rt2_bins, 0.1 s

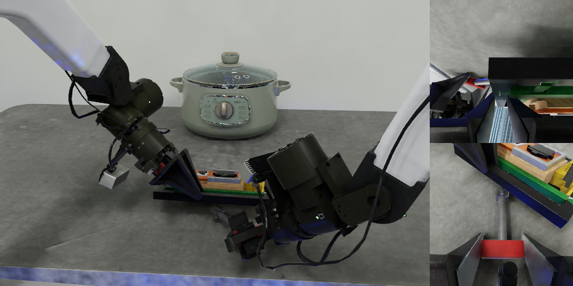R 196 -37 11, 57 55 -62, 67 -74 -4, 46. L 255 43 46, -18 -73 -66, 97 -4 -22, 14. Camera -338 -46 368, 93 9 -37, 10 -99 0

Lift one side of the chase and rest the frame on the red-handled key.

0 128 128 128 128 128 128 83 128 128 128 128 128 128 255
